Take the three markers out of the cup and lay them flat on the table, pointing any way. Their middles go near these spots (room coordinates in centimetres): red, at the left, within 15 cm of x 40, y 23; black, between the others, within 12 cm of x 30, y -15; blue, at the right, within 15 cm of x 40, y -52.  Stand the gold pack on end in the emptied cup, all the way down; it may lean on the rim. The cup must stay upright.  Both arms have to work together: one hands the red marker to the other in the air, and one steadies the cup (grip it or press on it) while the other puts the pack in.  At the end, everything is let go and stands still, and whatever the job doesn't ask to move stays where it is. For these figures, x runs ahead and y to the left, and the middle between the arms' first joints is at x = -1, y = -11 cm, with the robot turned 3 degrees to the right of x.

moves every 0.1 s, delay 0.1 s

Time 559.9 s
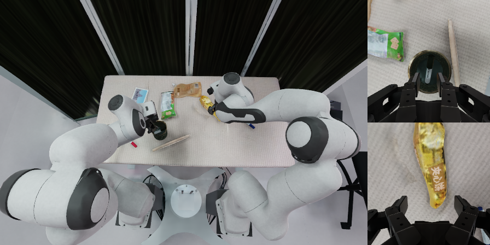C568 R550766374499600503587500549072e594633289 L463750345533594510529500404027e431616251

R503503495497500499500
R502502495497500499500
R501502495
R500501497
R499500498
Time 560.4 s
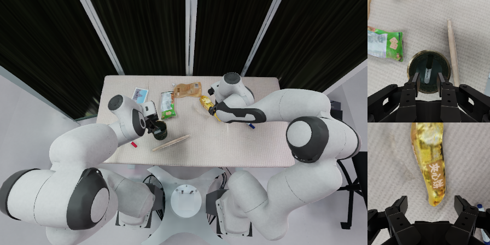C568 R551767373500600501587500549072e595633290 L463750345533594510529500404027e431616251

hold
hold
hold
hold
hold
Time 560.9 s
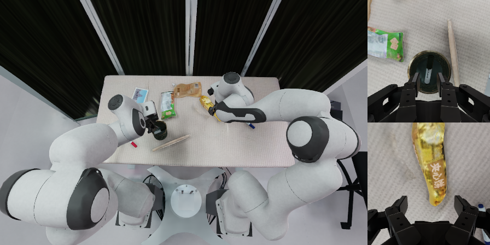C568 R551767372500600500587500549072e595634290 L463749345533594510529500404027e431616252

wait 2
R499501506500499500500 L501504500500502500500
R498502512 L502507500500504500500
R496508520500496500500 L505515501500507500500
R493515526500494500500 L508522502499510501500
R493525522500492500500 L510528504499510501500
R494533515499492500500 L510532507499509502500
